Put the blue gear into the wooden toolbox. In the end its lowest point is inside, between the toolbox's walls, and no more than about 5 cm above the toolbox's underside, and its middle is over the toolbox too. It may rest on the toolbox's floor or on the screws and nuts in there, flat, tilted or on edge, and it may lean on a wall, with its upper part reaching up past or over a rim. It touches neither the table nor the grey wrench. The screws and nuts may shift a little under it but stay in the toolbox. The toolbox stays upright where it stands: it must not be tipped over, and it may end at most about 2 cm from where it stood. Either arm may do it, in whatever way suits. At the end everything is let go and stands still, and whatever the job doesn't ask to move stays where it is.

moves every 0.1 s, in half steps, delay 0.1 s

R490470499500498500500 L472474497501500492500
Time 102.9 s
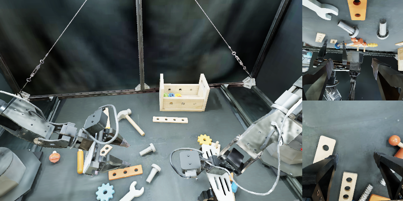C539 R532630310463593503499497600061 L482609323588547506489507599062

R478440497500494498500 L442448493502500484500
R448428496498494500500 L437430490503502476500
R426432495496494502500 L443432491503502476500
R418440494494492499500 L449436492503502476500
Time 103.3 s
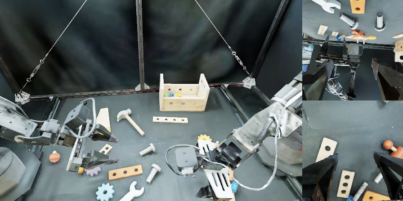C539 R529624310466594503494495600061 L474601322592539507489508599062

R440460495496494500500 L466454494502502482500
R436470494496496500500 L470456494502502482500
R425476491496492500500 L468450494503502478500
R410476493496490500500 L462438495503500474500
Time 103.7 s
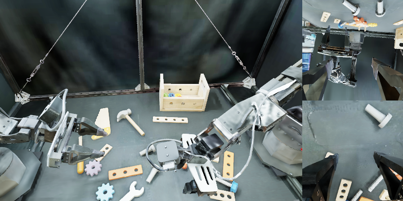C539 R518619310468595500488496599061 L467592321596527507491509599062

R430478498496494500500 L474456495502500482500
R430482496496494500500 L477456493504502482500
R420484492498492500500 L476448495505502478500
R410482493498490500500 L472438495505502474500
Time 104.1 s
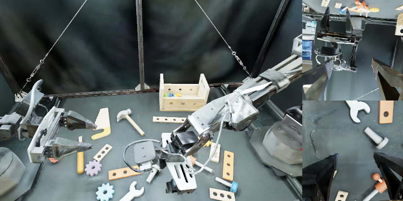C539 R505618309471596497481497598061 L461582321599512507492509599062

R432484498498494502500 L482454498504502482500
R430486498496494502500 L484452496504502482500
R418486494496492502500 L482442498503500478500
R408488495496492500500 L480434500503498476500
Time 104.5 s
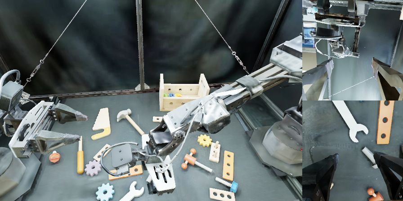C539 R495619309473596496476498597061 L458574320600501506494509599062

R432484498496496502500 L486450498502500482500
R432484496496494503500 L491446495502502482500
R422486495498492504500 L492436497502500480500
R418486494498492502500 L492426499502500480500
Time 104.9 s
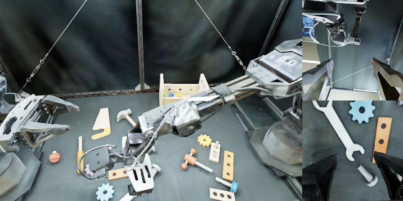C539 R482621308476597494470499595061 L454564320599489506495509599062

R436482498498496504500 L496436500502500484500
R448482500496498503500 L498446498504500486500
R450480498496496503500 L500452498503500488500
R454480498498498504500 L502454500501500490500
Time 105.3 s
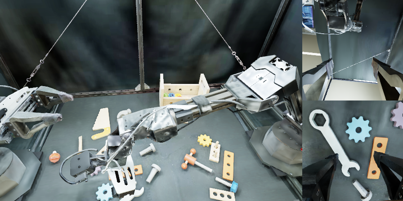C539 R474623308478597493468500595061 L453557320598482506495508600062

R460476499497498506500 L502456498503500490500
R466474496497498506500 L502462498503500492500
R472472497497498506500 L502470500503500494500
R476472499497500506500 L502472498503500494500
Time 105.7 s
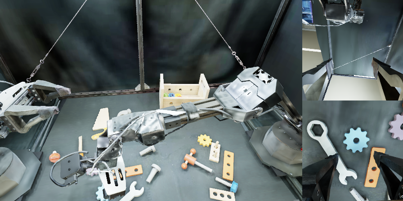C539 R468625308479598492466500594061 L453553320597478506496508600062

R476472499497500506500 L502472500501500494500
R474472501497500508500 L502472500
R476472501497500508500 L502470500503500494500
R476472499497500508500 L502474498503500494500
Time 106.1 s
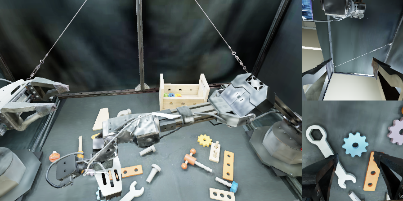C539 R466625308479598492466500594061 L453551319597476506496508600062

R480470498497500506500 L504478500
R486468498497500506500 L504480500
R488466499497500508500 L502482500
R488466499497500508500 L504486500
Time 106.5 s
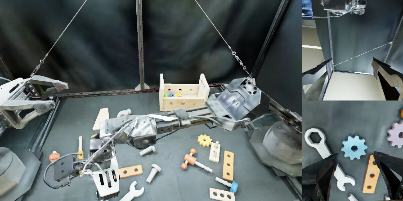C539 R465626308480598492465500594061 L453549320597475506496508600062

R490466499497500508500 L504486500
R492468499497500506500 L504486500
R492468501497500506500 L504490500
R492470501497500506500 L504498502
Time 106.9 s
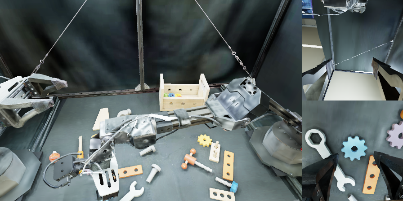C539 R465626308479597492465501594061 L453548319596474505496507600062

R492474499
R496482498
R498488498
R498494498
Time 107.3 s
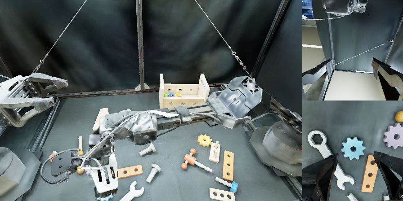C539 R464622308477597491465501594061 L454548319596474505496507600062

hold
hold
R502504500
hold
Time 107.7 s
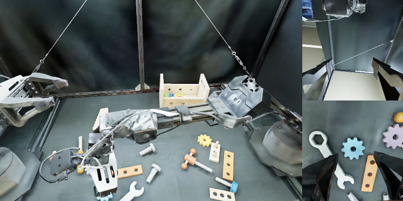C539 R464622308476597491465501594061 L454548319596474506496507600062

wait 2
R502506502500486500500
R502512504500470502500
R503518504498462502500
R506522503498460502500
R508534499498466502500
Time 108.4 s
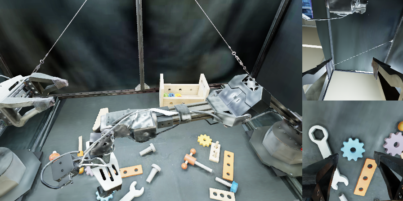C539 R464623308477596486448500585061 L454548319596474506496507600062

R508536497498474500500
R509536495498480500500
R508532497498486498500
R506532501498494498500
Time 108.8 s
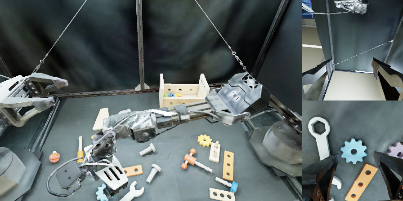C539 R464628308478596481434499575061 L454548319596474506496507600062

R506530503
R506530503
R508530501
R508530497
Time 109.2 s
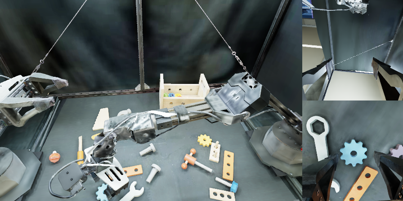C539 R464629308477595480433499574061 L454548319596474506496507600062

R510532497501498494500
R511534495501498494500
R511534495501498494500
R511534495501500494500
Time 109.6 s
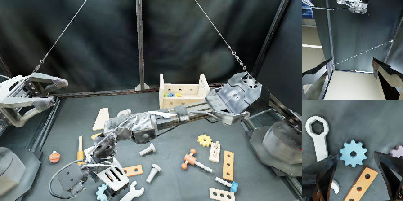C539 R463630308476595480432498573061 L454548319596474506496507600062

R513534495501500492500
R515532496501500492500
R513532495501500492500
R513532495501500494500
R511524495
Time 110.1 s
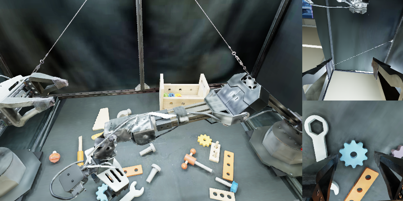C539 R464632308478596481432499573061 L454548319596474506496507600062

R507514495
R502508496
R502504496
R502504496
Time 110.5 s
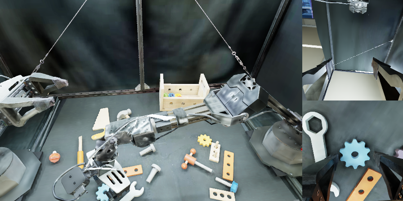C539 R464633308478596481432499574061 L454548319596474506496507600062

R502504496
R502504496
R502504496
R502504496
R502504496
R502504496500498498460
R502502496500498498460
R500502504500500500460
R498502502500500500460
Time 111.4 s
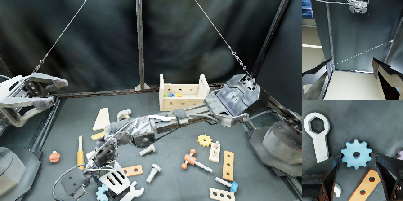C539 R465634307479596480432500573051 L454548319596474506496507600062

R500502502500500500460
R513470508500508498490
R527436509498514498490
R547410532498526496490
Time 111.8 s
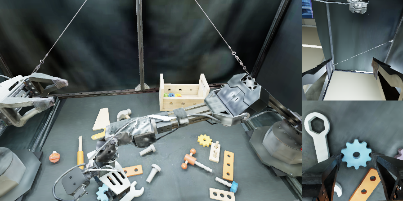C539 R466633307480596481434502575051 L454548319596474506496507600062

R555386549496536500490
R551396565496538502490
R544414574496538502490
R536434571498532502490
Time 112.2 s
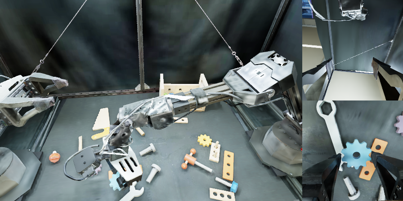C539 R477621312481597482450506586051 L454548319596474506496507600062

R536442571498532502490
R540444571498534502490
R534450567498530502490
R536454571498530502490
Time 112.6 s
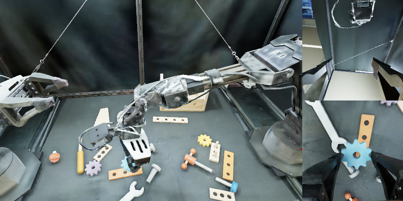C539 R484614321480597484468509594051 L454548319596474506496507600062

R539456575498534500490
R534458569498530502490
R536462573498532500490
R541464575496534500490
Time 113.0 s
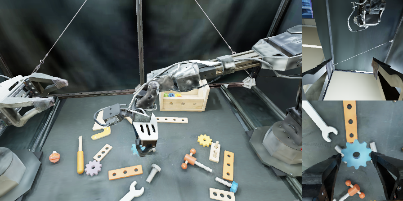C539 R492609332480597486488512599051 L454548319596474506496507600062

R536466571498530500490
R538468573498532500490
R541470575498532500490
R538474573498530500490
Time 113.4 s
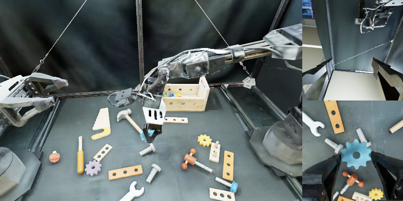C539 R498606341480597488504514599051 L454548319596474506496507600062

R539476575496532498490
R543478578496534498490
R540478573498530498490
R541482575498530498490
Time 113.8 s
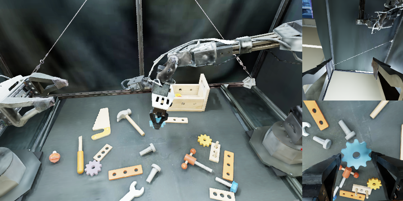C539 R505604352480597489523516596051 L454548319596474506496507600062

R543482578498532498490
R541484575498532498490
R541486579498532498490
R543490580496532498490
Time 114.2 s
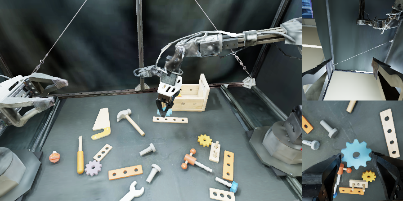C539 R512602364481598491541517590051 L454548319596474506496507600062

R541490579498530498490
R541492581498532498490
R540494583498532498490
R542496584497532496490
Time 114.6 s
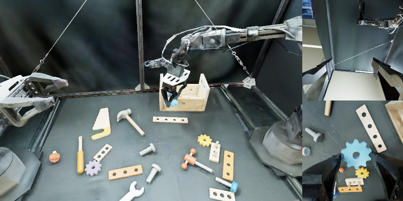C539 R518602376481598492556517581051 L454548319596474506496507600062

R540498585498530496490
R538502587498530498490
R535506591498530498490
R526504570498522498490
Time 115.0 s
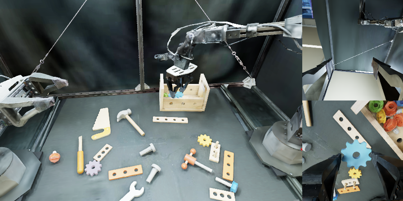C539 R525603389483598493570517569051 L454548319596474506496507600062

R522508569498520498490
R517510575500520498490
R518512581500522498490
R518508569500518500490
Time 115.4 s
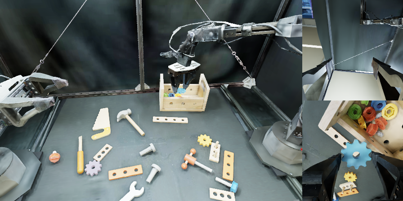C539 R528605399484598493578517560051 L454548319596474506496507600062

R513508560500512500490
R508508553502510500490
R506506549502508500490
R507506545502506500490
